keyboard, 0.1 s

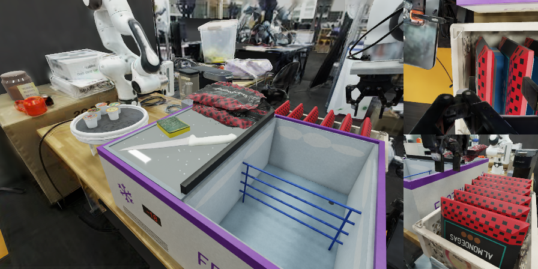R 543 271 588, 12 99 -11, -75 16 64, 59. Camera 553, -1 50 87, 100 1 0

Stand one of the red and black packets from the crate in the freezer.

> d6 f4 w2
